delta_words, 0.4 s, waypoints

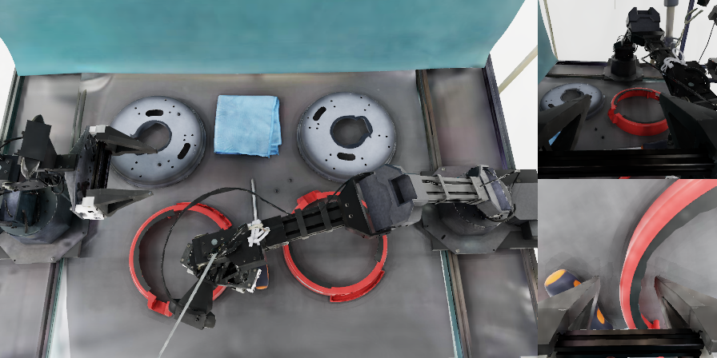R -78 929 127, 11 99 -4, -93 12 35, 51. L -193 662 256, 100 -1 2, 1 -6 -100, 69. Camera 958, 1 94 34, 100 -1 0

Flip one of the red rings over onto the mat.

R up 2 tipaway 0 close 51 L right 0 tipaway 0
